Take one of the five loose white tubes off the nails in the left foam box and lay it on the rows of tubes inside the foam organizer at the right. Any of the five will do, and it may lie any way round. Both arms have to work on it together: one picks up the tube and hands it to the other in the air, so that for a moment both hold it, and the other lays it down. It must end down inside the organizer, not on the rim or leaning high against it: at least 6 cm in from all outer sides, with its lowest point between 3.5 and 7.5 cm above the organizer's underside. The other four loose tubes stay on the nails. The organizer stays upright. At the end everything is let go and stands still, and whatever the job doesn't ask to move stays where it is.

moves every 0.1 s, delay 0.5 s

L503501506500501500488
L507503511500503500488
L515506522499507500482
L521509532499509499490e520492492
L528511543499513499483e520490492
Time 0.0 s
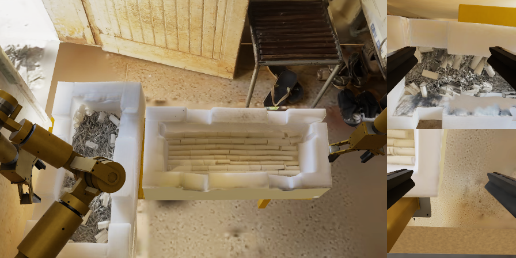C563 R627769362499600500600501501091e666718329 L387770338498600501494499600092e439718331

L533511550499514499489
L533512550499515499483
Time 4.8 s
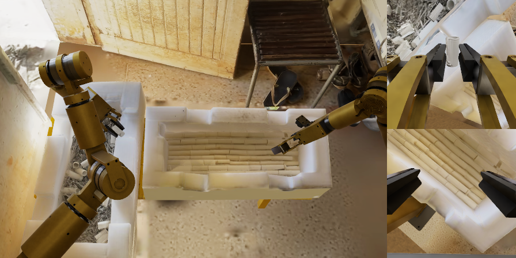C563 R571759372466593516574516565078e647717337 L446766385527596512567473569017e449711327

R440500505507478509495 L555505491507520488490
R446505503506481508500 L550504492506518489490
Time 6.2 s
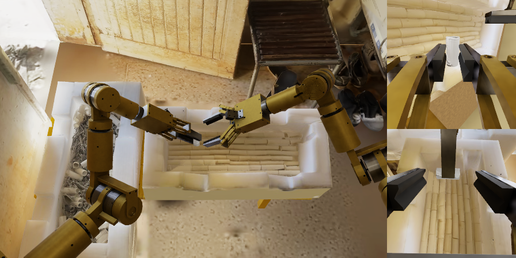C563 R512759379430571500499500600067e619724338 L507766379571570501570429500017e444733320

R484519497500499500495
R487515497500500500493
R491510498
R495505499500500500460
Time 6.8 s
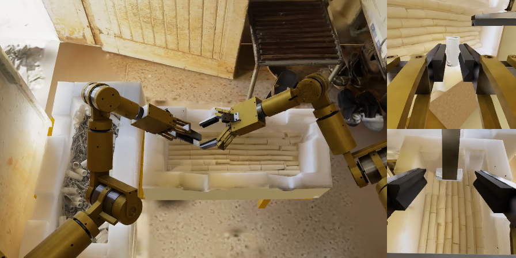C563 R509763379430571499498499600064e618726337 L507767379571570501570429500017e444733320

R499500500500500500460
R500500500500500500460
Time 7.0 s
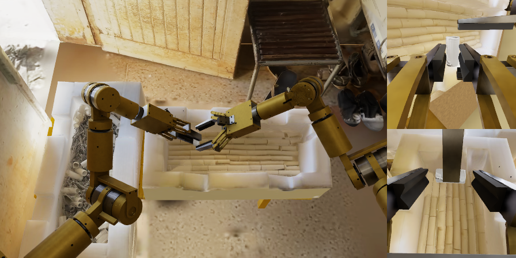C563 R506766378430571499498499600060e616727336 L507767379571570501570429500017e444733320

R500500500500500500460
L500500500500500500525
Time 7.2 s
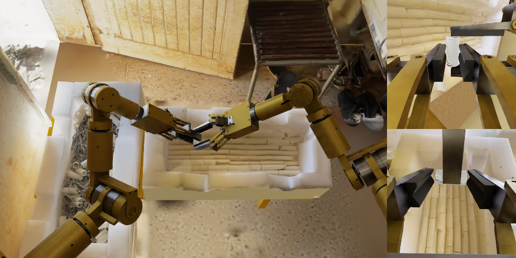C563 R505767378430571499498499600044e615728336 L507767379571571501571429500017e444733320

L500500500500500500525
R505504500 L497497500500500500522
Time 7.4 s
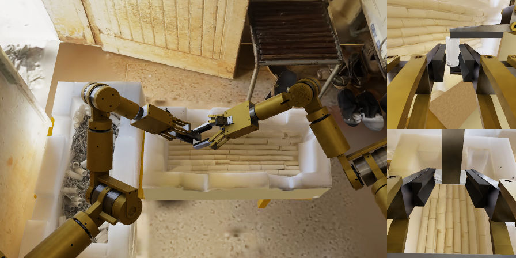C563 R505767378429571499498499600041e615728336 L507767379571571501571429501017e444733320

R510508500 L494495499500501500505e487503506
R522515502498506498490 L489488500e482502509
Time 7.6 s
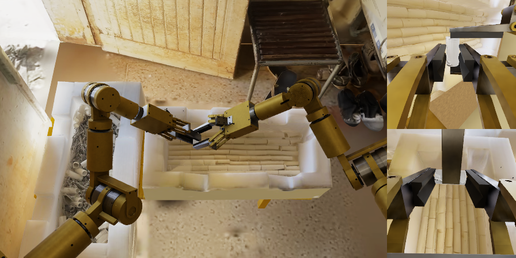C563 R505767378429571499498499600041e615728336 L507767379571571501571429501017e444733320

R532520503496512496490 L480487502
R545525505494520493490 L474478503
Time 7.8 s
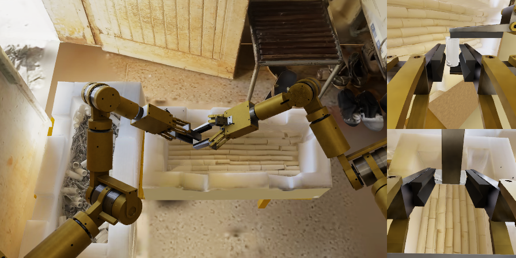C563 R505767378430571499498499600041e615728336 L507767379571571501571429501028e444733320

R554528507491527490490 L471471502
R554527507490532488490 L469468503
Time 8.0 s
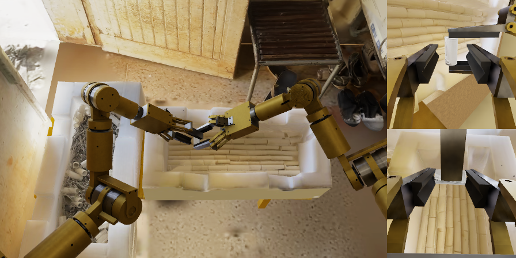C563 R506768378430571499498500600041e616729335 L507766378571570501570429500041e443733321

R551525506489535487490 L470468503e478487516
R543522504489536487490 L475473503e477490514
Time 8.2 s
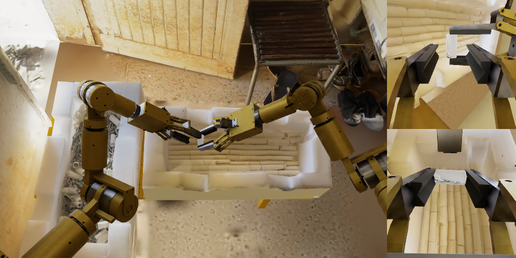C563 R513772379431573503507503600041e622732334 L503762378571570500570429500041e439733323

R538520504489536487490 L476481504
R525521502489535488490 L484487503
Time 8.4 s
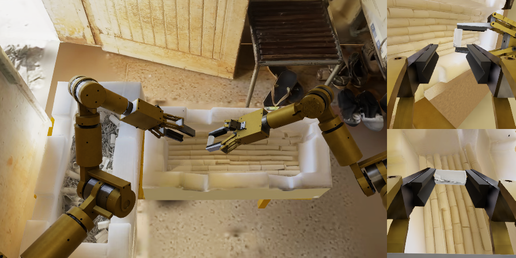C563 R520776380436576509523508597041e627734333 L498758378571571500571429500041e438731325

R516524501488535488490 L491490502
R507524499489532489490 L495495501e488501503
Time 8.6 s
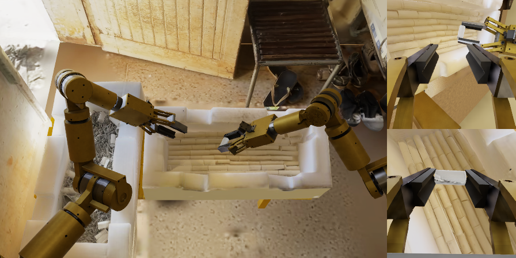C563 R532782382447583517548513587041e631735332 L493752378571570500570429500041e435728328

R501521498490529490490 L498499501e487504502
R498517497492520493490 L497503501
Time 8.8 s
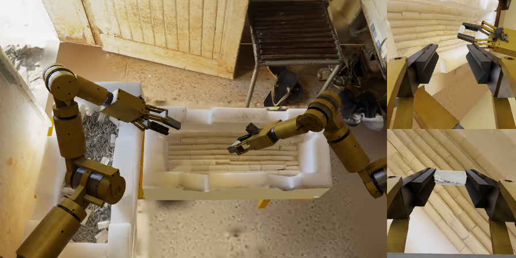C563 R542787383462590523572514568041e630735333 L488747378571570500570429499041e431726330

R496514497495513495490
R497510498498507498490
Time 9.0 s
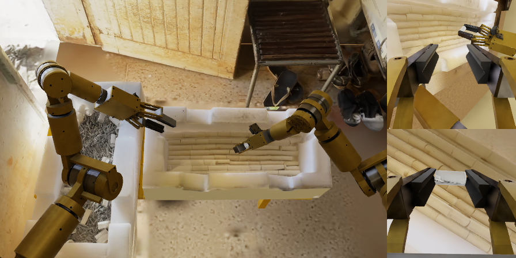C563 R548793384477595523589511544041e623733333 L485744378571571501571429499041e429724332

R497506498 Le490503501
R500503499 Le490503501
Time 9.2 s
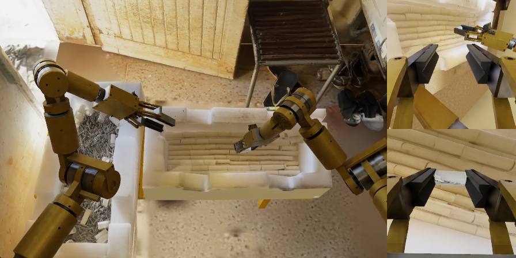C563 R551798384491598520598505520041e613731334 L485743378571570500570429499041e427724332

L497502501
hold
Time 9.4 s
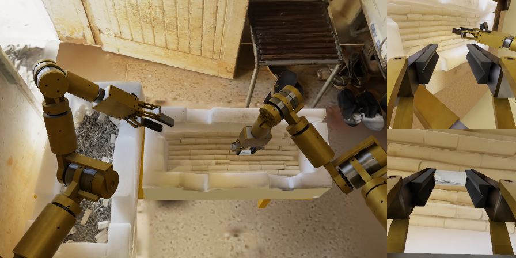C563 R551802383498599515600501506041e606729333 L484744378571570501570429499041e426725333

hold
hold
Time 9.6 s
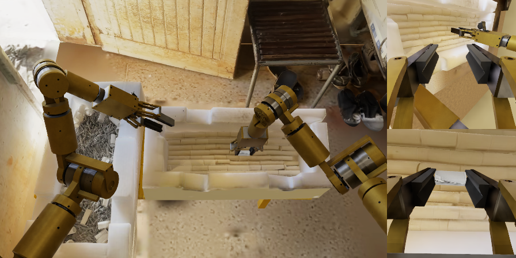C563 R550803383500599515600500502041e604728333 L484743378571570500570429499041e425725333

R500501500499500499520
R500501500499501499520
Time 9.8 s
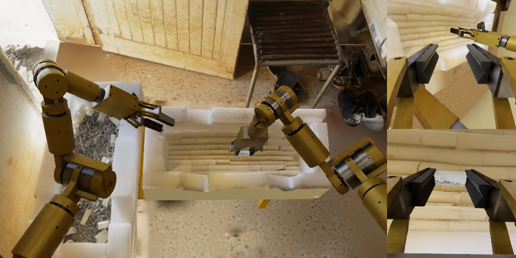C563 R550803383500599515600500502041e604728333 L484744378571570501570429500041e424725333

R500495498500500500518
R499490498500500500505
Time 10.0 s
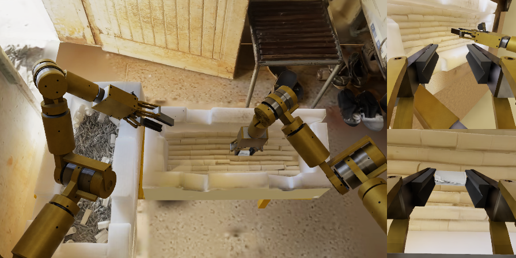C563 R550803383500599515600500502041e604728333 L484744378571570501570429500041e424725333

R501479498
R501469497
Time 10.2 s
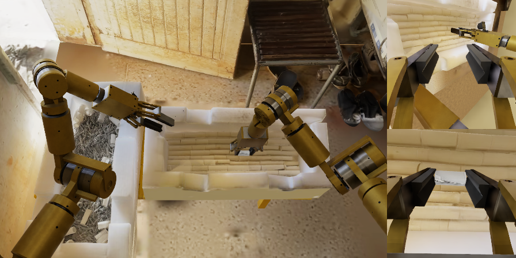C563 R550803383500599514600500502041e604728333 L484744378571570501570429499041e424725333

R499458497
R499451495
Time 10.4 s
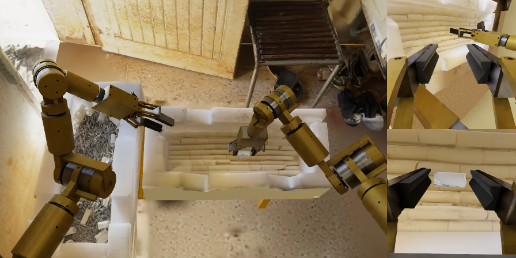C563 R550803383500599514600500502057e603728333 L484744378571570501570429499041e423725333

R499455497
R499462498
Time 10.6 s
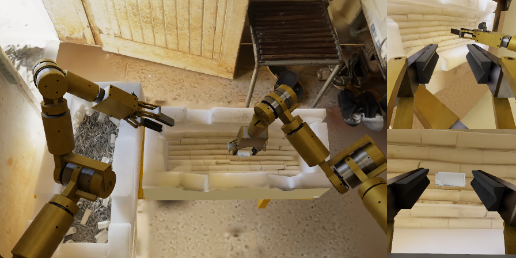C563 R551801382501599514600499502059e603727333 L484744378571570501570429499041e423725333

R499474498
R498482499
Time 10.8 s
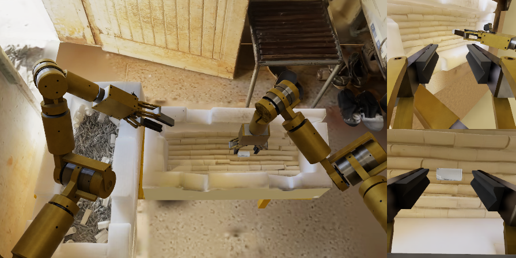C563 R551794381501599513600499501059e603724334 L484744378571570501570429499041e423725333

R499491500
R500497501
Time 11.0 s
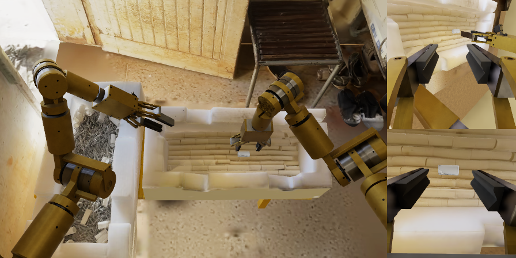C563 R551784380501599513600499501059e602719336 L484744378571570501570429499041e423725333

hold
hold
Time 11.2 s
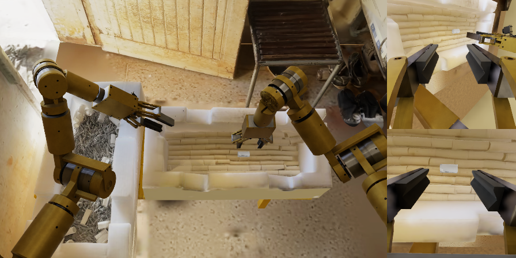C563 R551778379501599514600499501059e601715337 L484744378571570501570429499041e423725333

hold
hold
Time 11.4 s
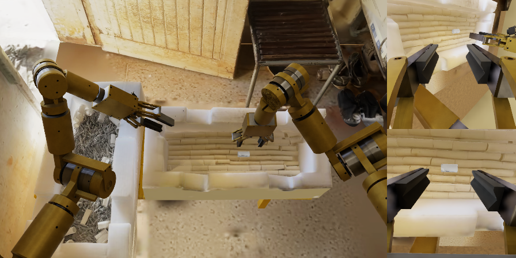C563 R551775379501599514600499501059e601714337 L484744378571570501570429499041e423725333

hold
hold
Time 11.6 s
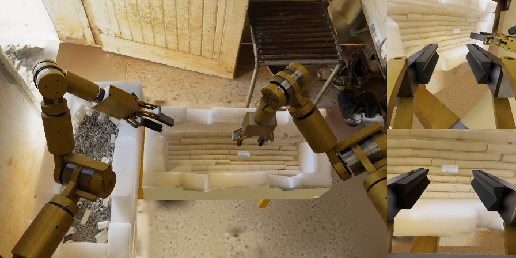C563 R551775379501599514600499501059e601713337 L484744378571570501570429499041e423725333

hold
hold
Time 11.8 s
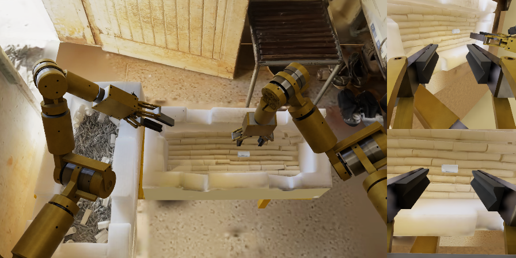C563 R551775379500599514600499501059e601713337 L484744378571570501570429499041e423725333

hold
hold
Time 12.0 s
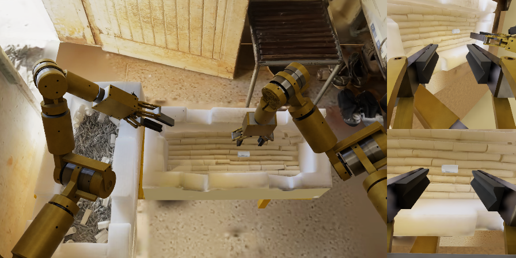C563 R551774379500599514600499501059e601713337 L484744378571570501570429499041e423725333

hold
hold
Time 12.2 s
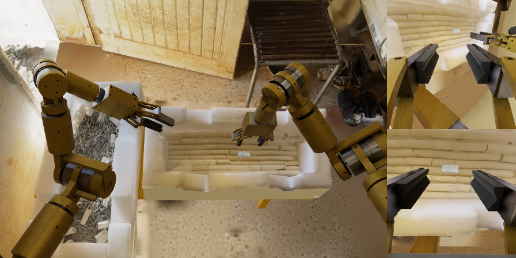C563 R551774379500599514600499501059e601713337 L484744378571570501570429499041e423725333

done
